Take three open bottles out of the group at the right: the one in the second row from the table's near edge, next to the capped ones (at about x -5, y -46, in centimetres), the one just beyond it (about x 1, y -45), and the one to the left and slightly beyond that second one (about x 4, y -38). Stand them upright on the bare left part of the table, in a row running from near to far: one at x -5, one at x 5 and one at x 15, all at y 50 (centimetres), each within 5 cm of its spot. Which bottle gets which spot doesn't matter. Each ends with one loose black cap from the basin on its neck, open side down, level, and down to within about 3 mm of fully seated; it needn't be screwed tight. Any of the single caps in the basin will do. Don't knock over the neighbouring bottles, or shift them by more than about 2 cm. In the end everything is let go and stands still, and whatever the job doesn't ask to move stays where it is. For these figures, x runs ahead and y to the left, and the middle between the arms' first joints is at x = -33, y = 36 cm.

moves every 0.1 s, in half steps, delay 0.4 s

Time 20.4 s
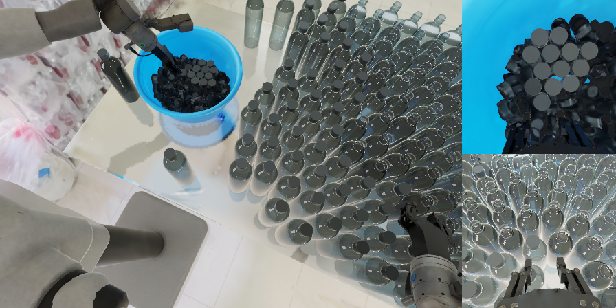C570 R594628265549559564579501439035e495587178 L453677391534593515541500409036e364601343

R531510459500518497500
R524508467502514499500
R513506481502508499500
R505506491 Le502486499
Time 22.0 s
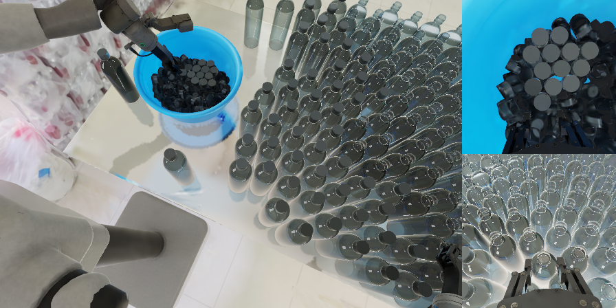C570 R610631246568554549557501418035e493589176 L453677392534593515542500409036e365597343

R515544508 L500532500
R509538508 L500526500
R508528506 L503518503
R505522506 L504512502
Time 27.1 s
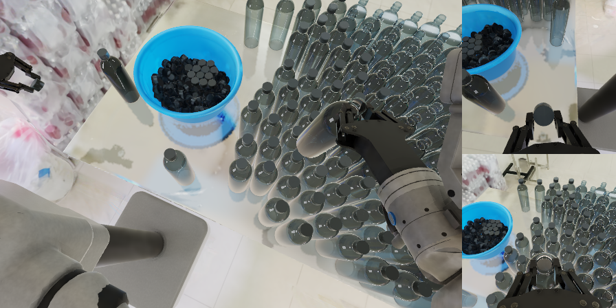C570 R543582299498547588600501502022e501589185 L376634344577561482478499402029e274610297

R388490559506468501490e538546580
R387492552503466500490
R383494547503466500490e528548596
R380490540504466499490
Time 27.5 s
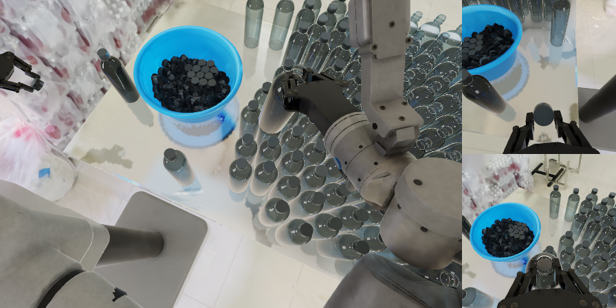C570 R520583315477546586597501526022e510596197 L376634345577561483478500402029e274609297

R379490533504466499490
R380496527502466499490
R379500520500466497490
R377500514500468497490e502492556
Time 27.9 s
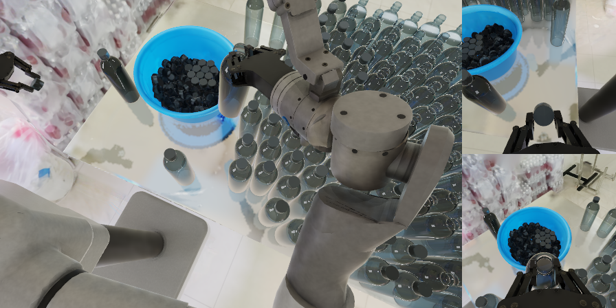C570 R497584326457546578588502547022e516604214 L376634344577561483478500402029e274609297

R377500509500468497490e499486552
R380502503502468496490
R381504500502468496490
R378504497500468497490
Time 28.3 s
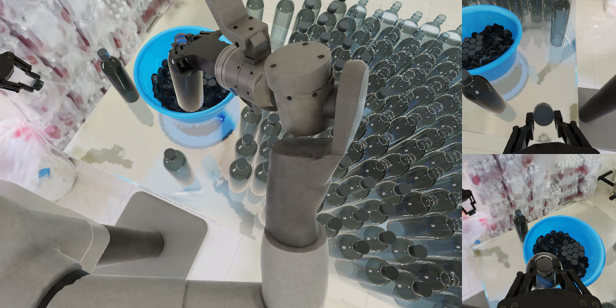C570 R473585331440546566575502566022e517608229 L376634345577561483478500402029e274608297

R378504497499468496490e487480568
R378504497501468494490e482472569
R381504498502468496490
R382504499500468497490
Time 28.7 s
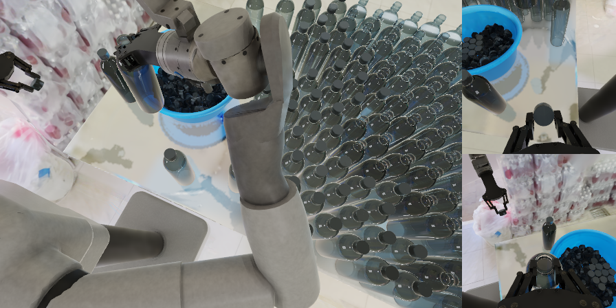C570 R451587332429548552560501580022e517607240 L376634345577561483478500402029e274608297

R379506499500468497490
R381510498502470496490e458466574
R381514498502470496490e452462571
R399540501502474496490
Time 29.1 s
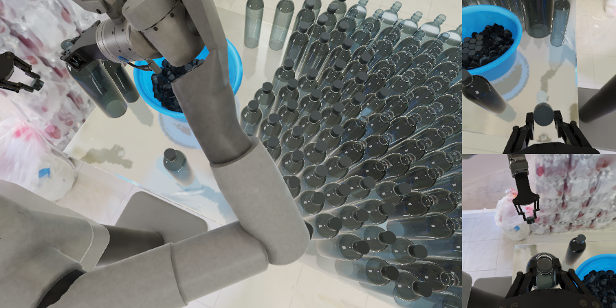C570 R423590331420551532538501593022e512603257 L376634345577561483478500402029e274608297

R411564499500476497490
R446592501499486498490
R472606500500494500490 Le500488500
R490612500 Le500488500
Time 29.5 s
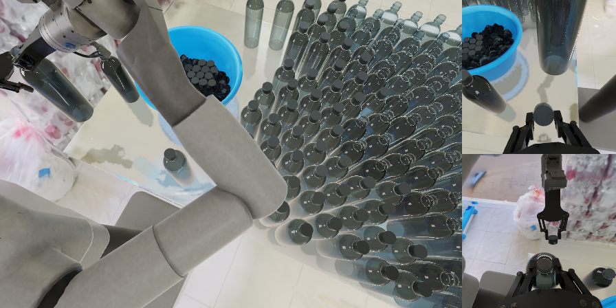C570 R399594331417553514517501599022e504600272 L376634345577561483478500402029e274608297

R495606497 L497504500
R499592498
R500584497
R499570498
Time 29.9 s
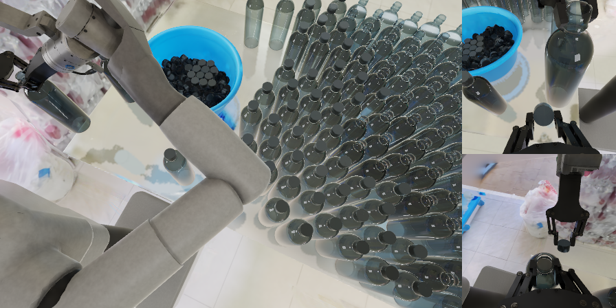C570 R390611331417555507508500600022e499605277 L377633345577561483478501402029e274608297

R499562498
R497548500
R500540500
R498528501
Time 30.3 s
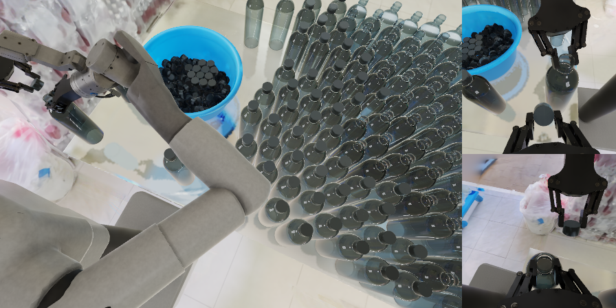C570 R389631331417555506508501600022e501615274 L376634344577561483478500403029e274607297

R500520503e496520495
R500506503e496516498
R498494501
R498494501
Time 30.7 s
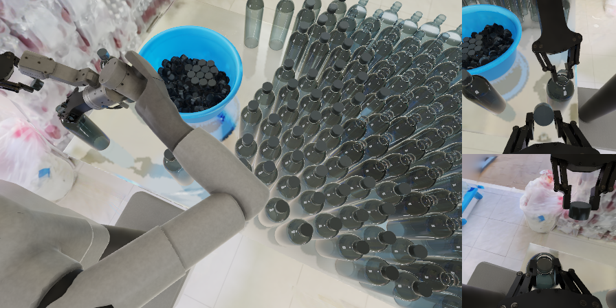C570 R389644330417555506507501600022e501620271 L376634344577561483478500403029e274607297

R498494501
R498494501
R498494501
R498494501
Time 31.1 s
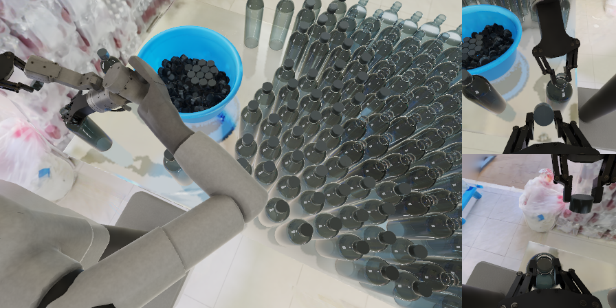C570 R389646331417555506508501600022e501623271 L376634344577561483478500403029e274607297

R498494501
hold
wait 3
R500500500500500500514
R500500500500500500514
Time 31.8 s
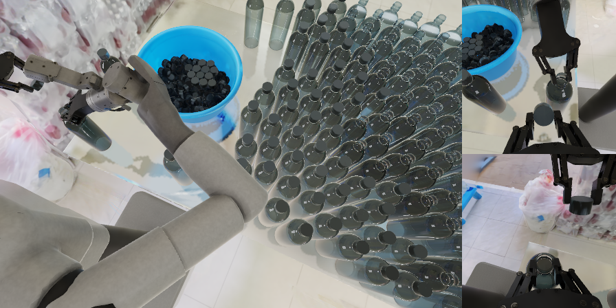C570 R389645331416555506508501600022e501623271 L376634344577561483478500402029e274607297

R500500500500500500512
R500506500
R500506500
R502506499
R503504500
R520486499
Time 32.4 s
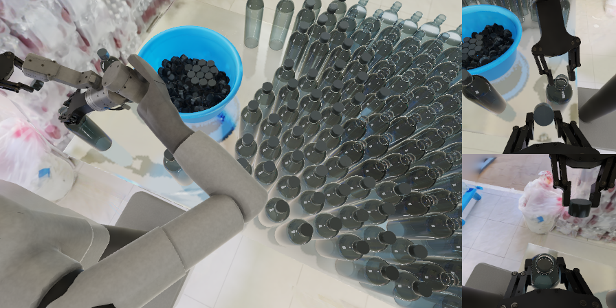C570 R389644331416554506508500600034e501623271 L376634344577561483478500402029e274607297

R537468498
R564444499502502499500
R583434496502504499500
R600440498502510496500 L512506480501506504490
R610454497501516494500 L522512458502510509490
R598464496501516494500 L526516450502512512490
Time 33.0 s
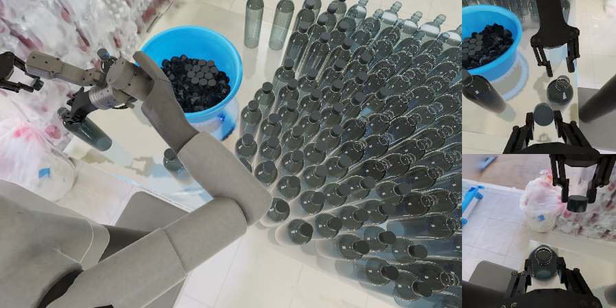C570 R394641330416555505507501600035e503620268 L376634344577561483478500402029e274607297

R584470495502512496500 L523514455503510510490
R563476494502508496500 L519510466504508507490
R550480498500508497500 L514506473502506506490
R526488500 L508504485
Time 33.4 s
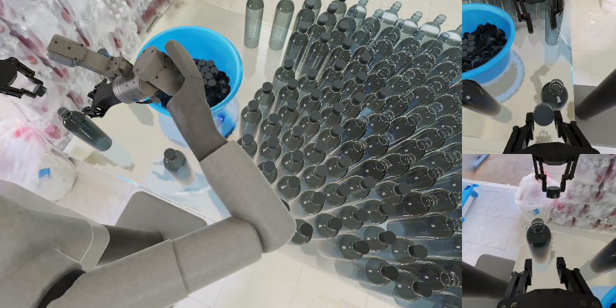C570 R414631329419557512515501599035e511613258 L379635340574564480474500403029e274607298

R510494502 L503502495
hold
hold
hold
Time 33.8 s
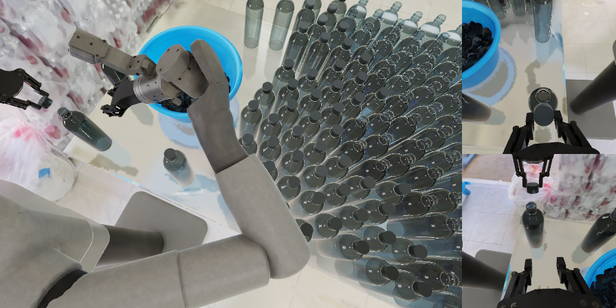C570 R426627328421559516521501598035e514610250 L382637333570568478470499405029e274606299

hold
L513510494
L525518490
L528518484
L527512485
L522508489500502503490
L516506492501502507490
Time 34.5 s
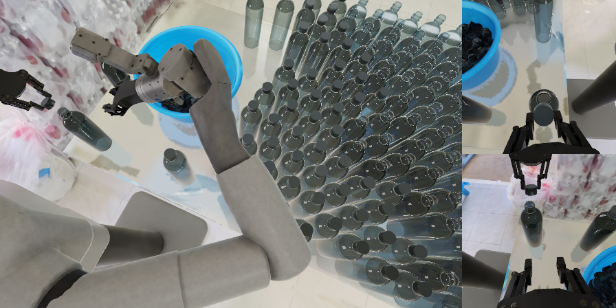C570 R427627328421559517521501598035e515610249 L384638333570568478470501405029e275606300

L512504493504500515490
L512500495507500518490
L509498498508502519490
L506500498507502520490
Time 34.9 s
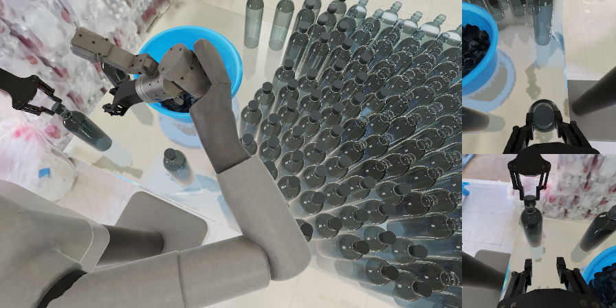C570 R427627328421559517521501598035e515610249 L389641331569569478469500405029e277604304

L504498499507502520490
L504498499508502519490
L503498500509500521490
L502500499508500522490
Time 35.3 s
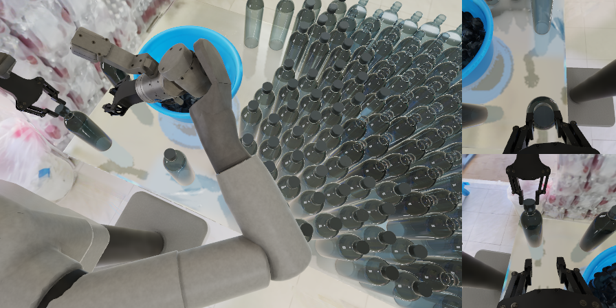C570 R427627328421559517521501598035e515610249 L391641330559579481470499405029e280600311

L500502500507502520490
L498504501507502518490
L497508503503500510490
L494510502
